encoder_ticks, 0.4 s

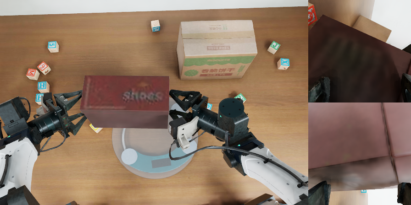R joints 22 77 25 32 -30 -79, 308 -32 166, 57 77 -28, 45 0 89, 67. L joints 24 81 38 -14 66 -59, 319 226 158, 58 -74 -34, 51 1 86, 68. Camera 34 30 895, 36 -1 -93, -4 -100 0
2294,2920,2333,2416,1705,1149,67,2323,2968,2485,1884,2799,1377,68

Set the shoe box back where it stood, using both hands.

2439,3169,2592,2438,1802,1203,68,2332,3205,2753,1798,2884,1474,68
